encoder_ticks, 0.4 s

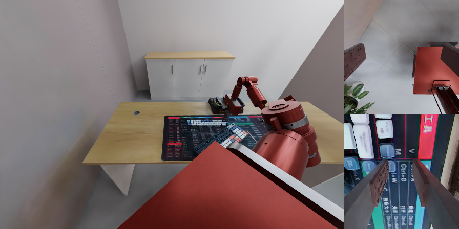R joints 138 -20 -104 -47 55 105 -88, 344 -794 24, 1 0 -100, 77 -63 1, 28. L joints -123 -87 102 -110 -15 142 -21, 445 412 78, -2 0 -100, 0 -100 0, 94. Torso joints 589. Base. Head -40 40. Camera 93 -36 631, 59 -49 -64, -65 -76 0
3623,1823,861,1514,2677,3240,1052,28,651,1053,3212,799,1880,3658,1815,94,589,0,0,2048,1594,2503

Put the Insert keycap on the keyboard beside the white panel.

3668,1814,845,1558,2650,3239,1021,28,651,1053,3212,799,1880,3658,1815,94,589,0,0,2048,1595,2502
